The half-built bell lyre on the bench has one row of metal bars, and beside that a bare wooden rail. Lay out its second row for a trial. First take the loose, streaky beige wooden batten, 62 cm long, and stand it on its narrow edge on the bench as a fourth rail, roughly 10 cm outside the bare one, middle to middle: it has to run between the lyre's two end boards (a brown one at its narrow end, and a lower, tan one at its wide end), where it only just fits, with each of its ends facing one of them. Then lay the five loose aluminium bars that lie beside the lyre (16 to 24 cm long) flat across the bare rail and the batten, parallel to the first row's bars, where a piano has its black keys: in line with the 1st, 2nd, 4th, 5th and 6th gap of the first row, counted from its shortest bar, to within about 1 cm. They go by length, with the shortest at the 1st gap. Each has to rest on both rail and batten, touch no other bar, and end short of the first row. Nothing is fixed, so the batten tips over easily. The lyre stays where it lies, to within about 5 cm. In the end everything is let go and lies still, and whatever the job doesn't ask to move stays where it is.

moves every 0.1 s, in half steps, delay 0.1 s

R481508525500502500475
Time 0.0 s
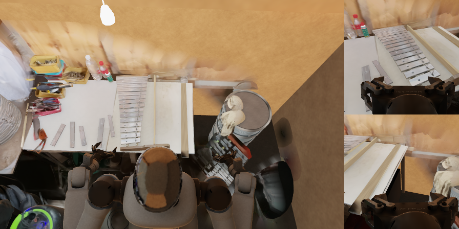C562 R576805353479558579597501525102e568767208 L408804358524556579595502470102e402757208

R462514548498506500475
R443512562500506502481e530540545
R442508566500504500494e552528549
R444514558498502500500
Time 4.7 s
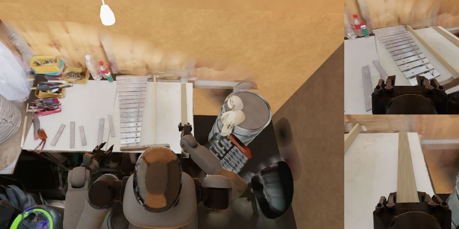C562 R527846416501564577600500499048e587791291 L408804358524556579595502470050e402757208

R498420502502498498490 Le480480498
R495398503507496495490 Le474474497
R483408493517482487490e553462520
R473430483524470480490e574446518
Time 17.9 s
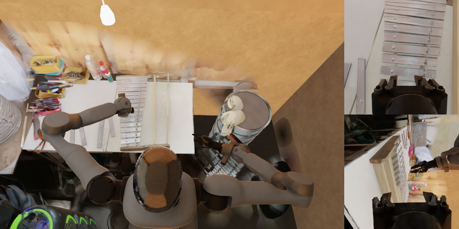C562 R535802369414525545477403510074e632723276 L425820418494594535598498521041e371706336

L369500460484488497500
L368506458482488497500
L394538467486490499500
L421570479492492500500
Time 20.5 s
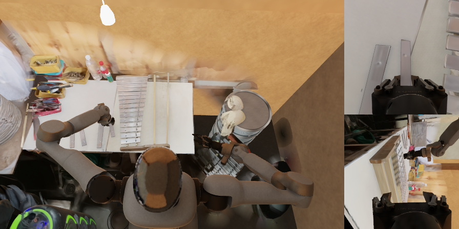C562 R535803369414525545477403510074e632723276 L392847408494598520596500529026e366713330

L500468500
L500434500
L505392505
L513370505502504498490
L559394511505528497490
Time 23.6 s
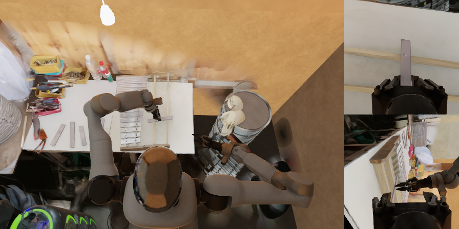C562 R535803369414525545477403510074e632723276 L484833414530595503513499401026e419699362

L502514502
L501506504e490512500
Le488510500
hold
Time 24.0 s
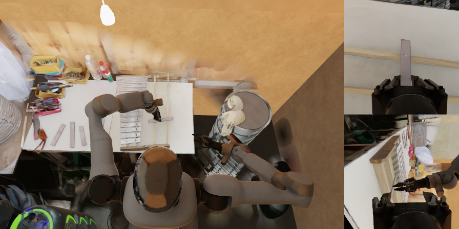C562 R535803369414525545477403510074e632723276 L484836414529596503512500401026e419701362

hold
hold
L498500500500500500514
L498500500500500500509
L498466500500500500507
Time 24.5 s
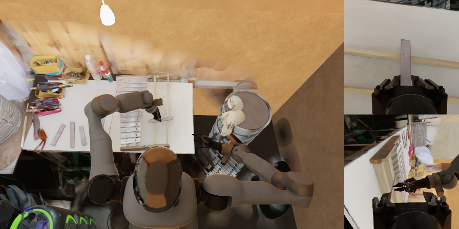C562 R535803369414525545477403510074e632723276 L484836415530595503513500401029e418701362

L496432497
L460414496502484500500
L422422483500470500500e415438457
L386460470498460502500
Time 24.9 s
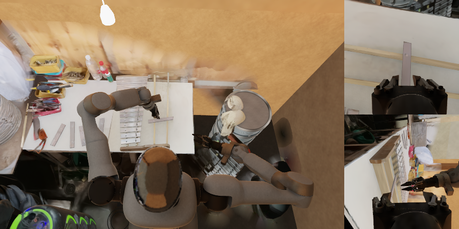C562 R535803369414525545477403510074e632723276 L479823415529595506521500402033e411693358

L377490464496456501500
L365508460494454501500
L366504464496454501500e424474442
L368502466497452504500e436468441
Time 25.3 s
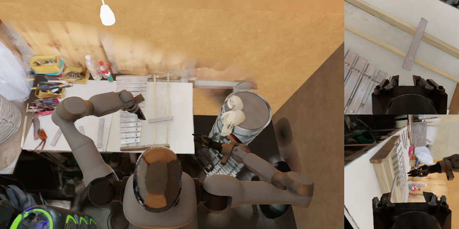C562 R535803369414525545477403510074e632723276 L453820409526596513551498414033e390688346

L368500468497454504500
L364502466497452504500
L366502468498452502500
L370502467496454501500e455482438
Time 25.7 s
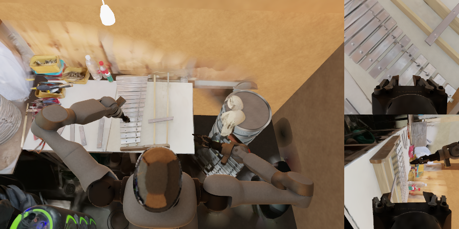C562 R535803369414525545477403510074e632723276 L426819404518596520578498437033e376685333

L365502470496452501500e468476445
L362498475499452504500
L361502471499450504500
L366502468498452502500
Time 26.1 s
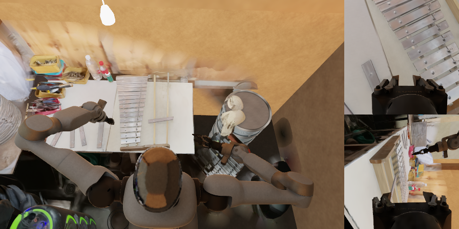C562 R535803369414525545477403510074e632723276 L398820398510597523595498468033e367683321

L365500472498452502500e482488458
L360500475497450504500e495480473
L356498476497452506500
L358502475497452504500
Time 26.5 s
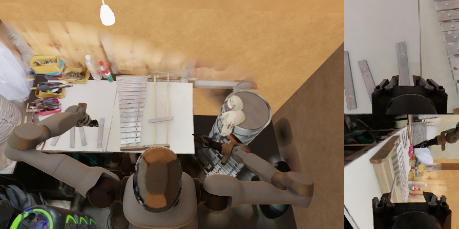C562 R535803369414525545477403510074e632723276 L372820392502597522600498502033e362683311

L359506473497450504500e496498489
L388538480499462504500e506508522
L411570487499474506500
L456576485498486502500
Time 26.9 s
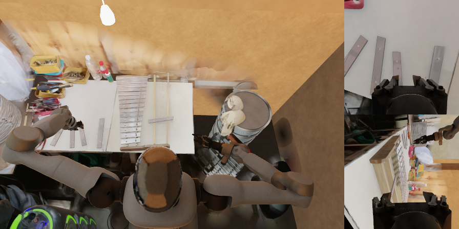C562 R535803369414525545477403510074e632723276 L348825388494598521595499532033e361685310

L480560498
L497530506e510510531
L498510502e510496520
L496498501
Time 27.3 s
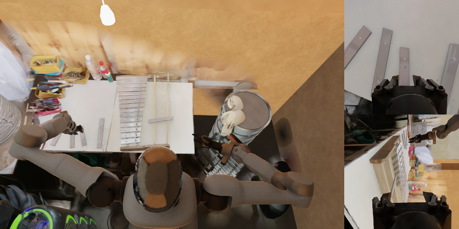C562 R535803369414525545477403510074e632723276 L345835387493598520593499536033e361691315

L496500499
hold
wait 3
L498534500500500500519
L498566502500500500519
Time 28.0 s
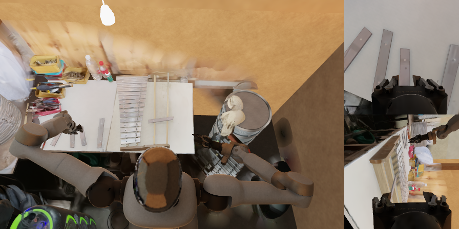C562 R535803369414525545477403510074e632723276 L344836387493598520593500536036e362691317

L498564498498500500514
L497540504
L498516508
L501506504
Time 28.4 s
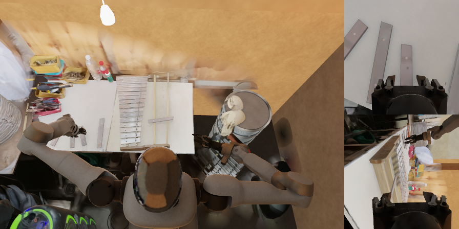C562 R535803369414525545477403510074e632723276 L344847387493598519593500536052e363697322

L503498505
L503498505
L504498503
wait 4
L500500502500500500460
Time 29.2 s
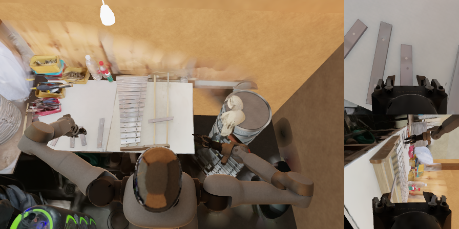C562 R535803369414525545477403510074e632723276 L344847387493598519593500536052e363698322

L500500502500500500460
L500500500500500500460
L500500498500500500472
L500502498500500500471
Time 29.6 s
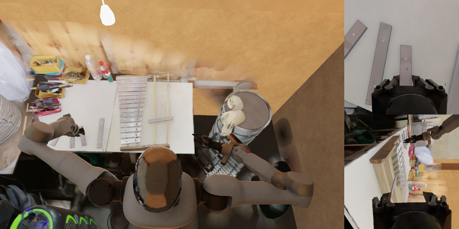C562 R535803369414525545477403510074e632723276 L344847387493598520593500536029e363697322

L498502498500500500471
L498466500
L498430500
L507390503502502500490
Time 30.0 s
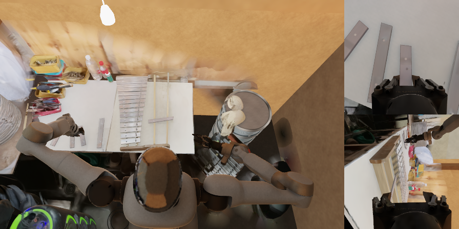C562 R535803369414525545477403510074e632723276 L344842387493598519594500535029e362694320

L517374497500506500490
L568404497500524498490e522418472
L611440497502540498490e535426499
L643478489500548498490
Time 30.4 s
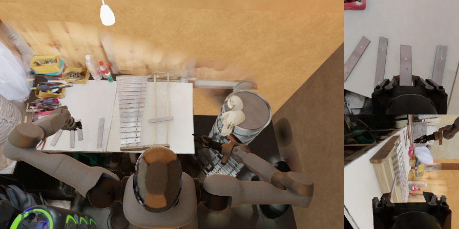C562 R535803369414525545477403510074e632723276 L351821388494597522597500525029e363680312

L647498488498550498490
L655504489499552496490
L652500495501552496490e538476538
L650500492500552498490e542478545
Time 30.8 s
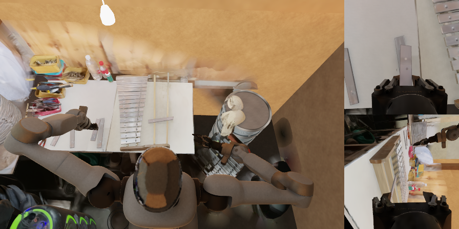C562 R535803369414525545477403510074e632723276 L380820387503597522599499489029e369673316

L648502492500552498490
L651502490501552496490
L648502492500552498490
L648500494500552498490
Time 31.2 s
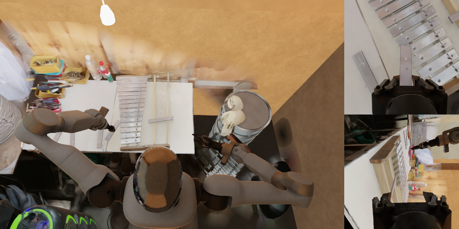C562 R535803369414525545477403510074e632723276 L409820386512597520589499454029e378670325

L648500492500552498490
L646500494500552498490
L648500494500552498490
L645500496502552498490e565512553
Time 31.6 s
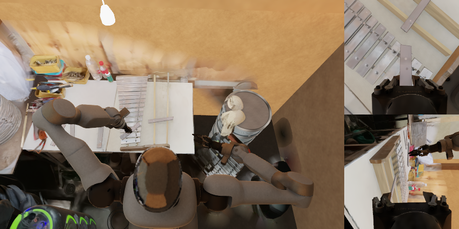C562 R535803369414525545477403510074e632723276 L438820385519597515565499424029e391670337

L645500498502552498490e568516550
L643500497500550498490
L643498499502550498490
L622526501502544498490
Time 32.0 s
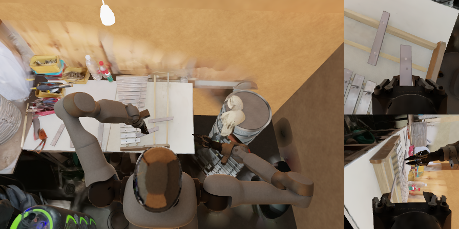C562 R535803369414525545477403510074e632723276 L467820384524597507533499406029e406673347

L604554502502538498490
L555566502500520498490e525570541
L524558505e492568529
L499534506
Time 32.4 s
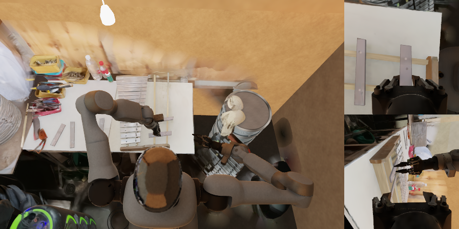C562 R535803369414525545477403510074e632723276 L484830384527596503512500401029e418681356

L504508503
L503496507
L501498504
L499498504
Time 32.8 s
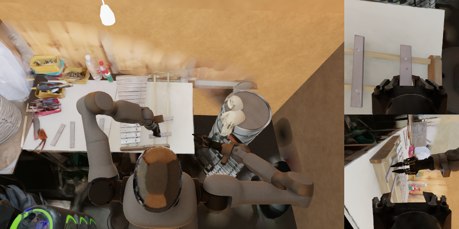C562 R535803369414525545477403510074e632723276 L484833384527596503512499401029e417686357

L499498504
L499498504
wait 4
L500506500
L502514498
L503516496
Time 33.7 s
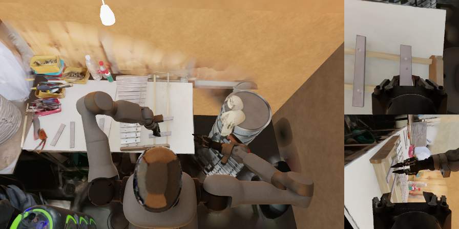C562 R535803369414525545477403510074e632723276 L484833384527596503513500401029e417686357

L503514496e487522504
L502508498e485518503
L501504496
L502502498
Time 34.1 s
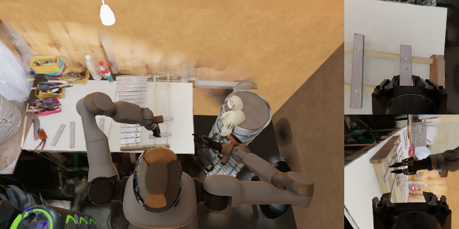C562 R535803369414525545477403510074e632723276 L484835384527596503513500401029e415689358

hold
hold
L501502496
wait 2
L500500498500500500514
L500500498500500500509
L498464500500498500507
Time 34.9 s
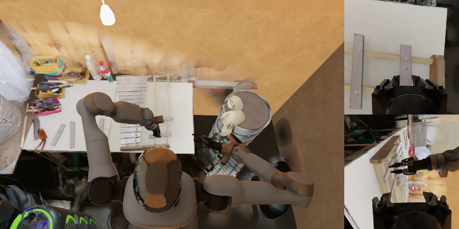C562 R535803369414525545477403510074e632723276 L484835384527596503513500401037e414687357

L494426501
L452416507500480498500
L407430506498462500500
L365466504497450504500
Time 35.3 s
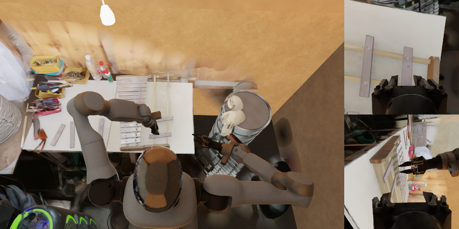C562 R535803369414525545477403510074e632723276 L478822385527596506523500403037e407681352

L360490508498446502500
L353504504496444501500
L354502508497444504500e434484442
L354500508497444504500e448480443
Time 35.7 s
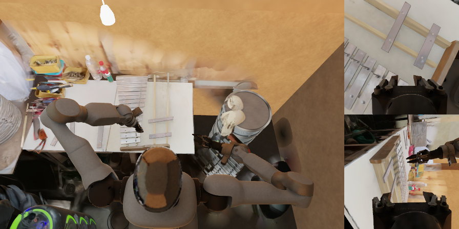C562 R535803369414525545477403510074e632723276 L450820388522597513558498419037e387678339

L353500510500444502500
L351502512500442502500
L351500512497442504500e457496449
L351498514497442504500e471492458
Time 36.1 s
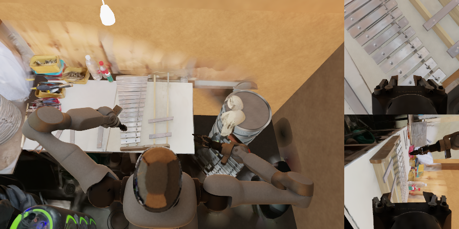C562 R535803369414525545477403510074e632723276 L421820389514597519586498449037e376676328

L348498517499442504500
L348502515499442504500
L349502514500444502500
L375536513500454502500e495518507
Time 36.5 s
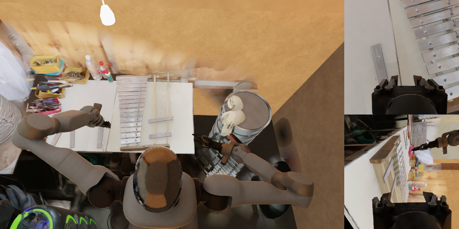C562 R535803369414525545477403510074e632723276 L392820392504598521599499487037e370677321

L400570509499464504500e507534538
L447578502497482504500
L477566502
L497534506
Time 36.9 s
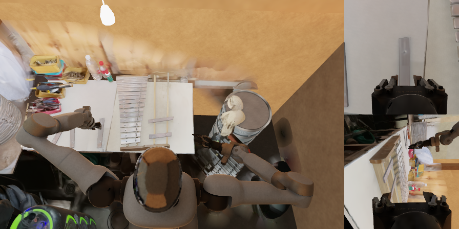C562 R535803369414525545477403510074e632723276 L376834393498598520600500508037e370683325

L498510502
L499498506
hold
hold
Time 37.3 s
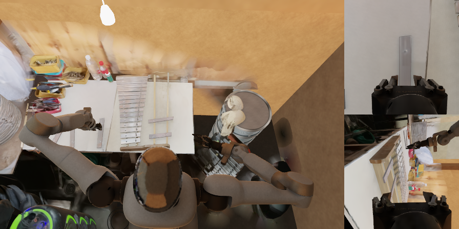C562 R535803369414525545477403510074e632723276 L376835393498598520600500508037e370686327

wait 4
L500532502500500500521
L500564502500502498521
L497564495498500500515
L494544497
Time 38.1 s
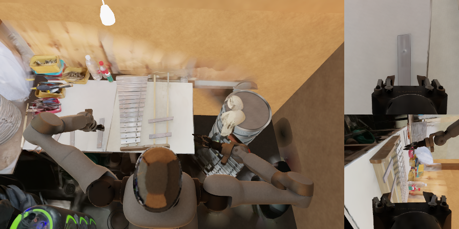C562 R535803369414525545477403510074e632723276 L376843393499598521600499508055e371690330

L499518504
L498506500
hold
hold
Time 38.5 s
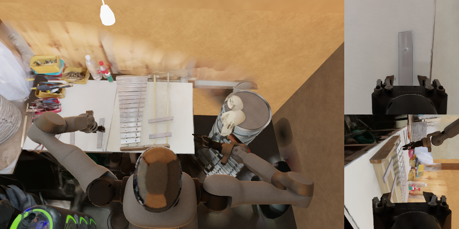C562 R535803369414525545477403510074e632723276 L376846394499598521600500508057e371693332

hold
hold
L500502498500500500460
L500502498500500500460
L500500498500500500460
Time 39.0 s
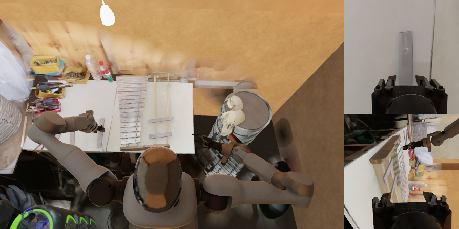C562 R535803369414525545477403510074e632723276 L376846394499598521600500508034e371693332

L500500500500500500467
L500500500500500500467
L500500500500500500467
L500468500
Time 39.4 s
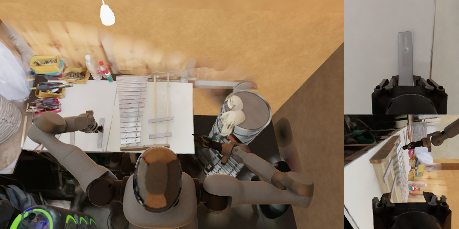C562 R535803369414525545477403510074e632723276 L376846394499598521600500508034e371692332

L500434500
L503396505502502500490
L508378502500504500490
L553402518502520498490
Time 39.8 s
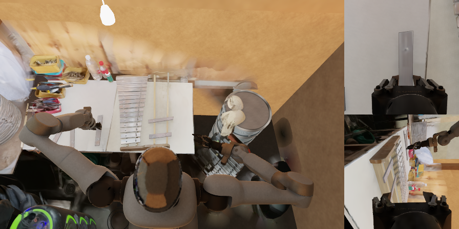C562 R535803369414525545477403510074e632723276 L376831394498598520600500507034e370684327

L591434536503536496490
L625470540501546496490
L625488551505548497490e565482564
L629500547503548496490e574490571
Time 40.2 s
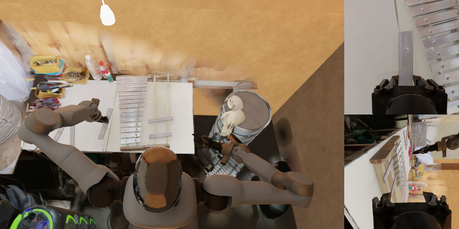C562 R535803369414525545477403510074e632723276 L395820401506597522598499481034e376676328

L623500548502548498490
L624498555505548497490
L624498555505548497490
L624498555505548497490
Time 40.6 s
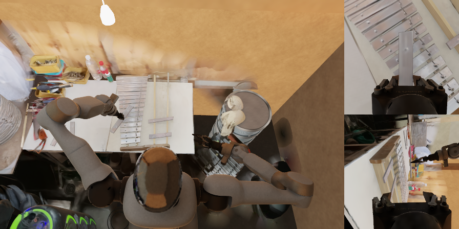C562 R535803369414525545477403510074e632723276 L423820411516597519583497445034e392677342

L626498555505548497490
L624498555505548497490e587520554
L625496557504548499490e590526550
L623496558504548499490
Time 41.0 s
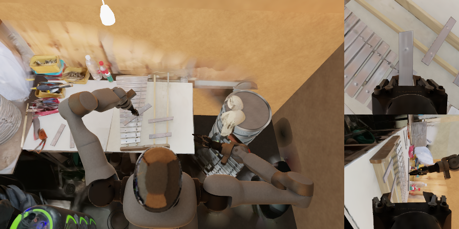C562 R535803369414525545477403510074e632723276 L446820419523596515562497422034e406680351

L625496561505546497490
L623496560505546497490
L624494563505546497490e571570534
L605520557507540497490e557590531
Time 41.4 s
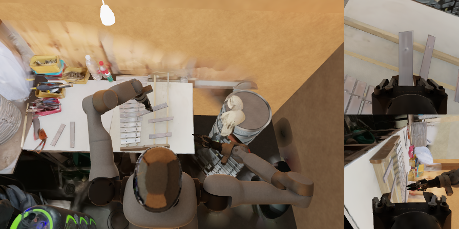C562 R535803369414525545477403510074e632723276 L472821428528596507530498405034e424690360

L588546552505530495490
L546558527502516498490
L517552520
L495526513e491534502
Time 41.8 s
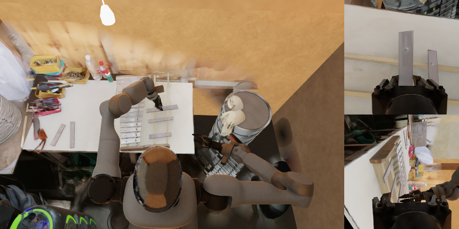C562 R535803369414525545477403510074e632723276 L487830435531595503512499401034e434706364

L499508506e487518502
L503494507
L499496504
hold
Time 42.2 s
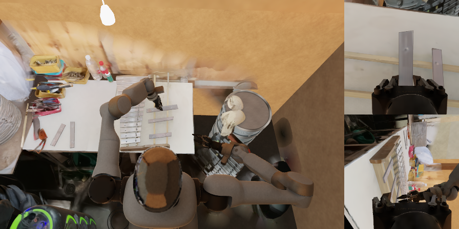C562 R535803369414525545477403510074e632723276 L486832436531595504512500401034e433710365

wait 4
L500508502
L500516502500500498490
L502518500
L502514498
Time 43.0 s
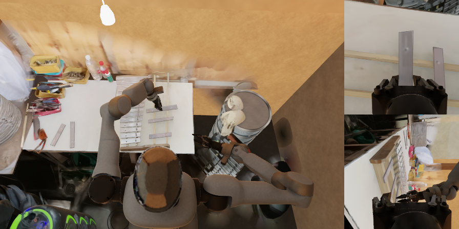C562 R535803369414525545477403510074e632723276 L486834436531595504513500401034e433711365

L502506502e492514500
Le492510500
hold
hold
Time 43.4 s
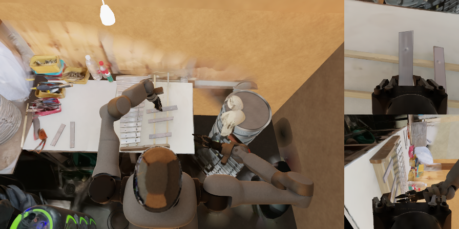C562 R535803369414525545477403510074e632723276 L486835436531595504513500401034e432713365

hold
L502500500500500500514
L502500500500500500509
L498464500500500500507
L496428497
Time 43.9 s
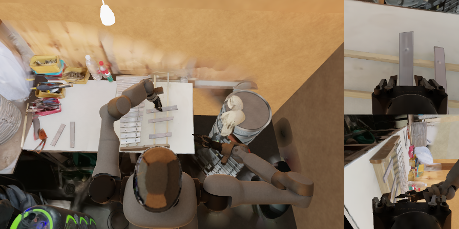C562 R535803369414525545477403510074e632723276 L486834436531595504513500401042e430711364

L451416489500484500500e421428485
L408432472498472502500e383426471
L375470451494466501500
L380492446496464501500
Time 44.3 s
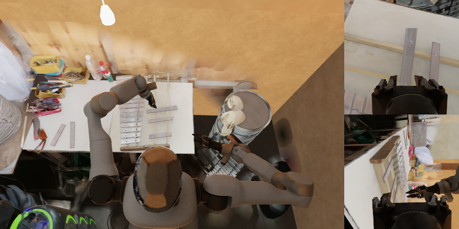C562 R535803369414525545477403510074e632723276 L472820435530595509527500404042e415699360

L371506442496462501500
L366506444496462501500
L366504448496462501500e415468443
L367504448496462501500e427468443
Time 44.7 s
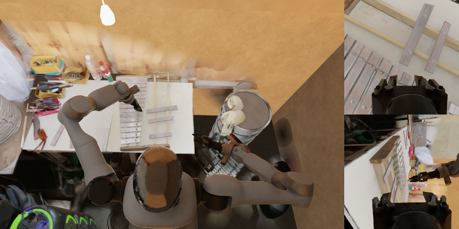C562 R535803369414525545477403510074e632723276 L445819426526595515553498416042e393693350

L363502451495464503500
L361504451495462503500
L362504453495460503500
L364504453496460501500e449482439
